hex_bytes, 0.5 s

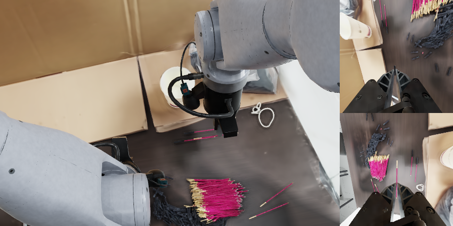R 100 745 295, 4 96 -27, -14 27 95, 1. L -94 761 227, -5 88 48, 6 48 -87, 4. Camera 845, 0 91 41, 100 0 0

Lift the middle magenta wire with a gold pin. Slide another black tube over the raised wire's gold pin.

A408587E782A803809FFF90B6CD839A4C7B775AFFF
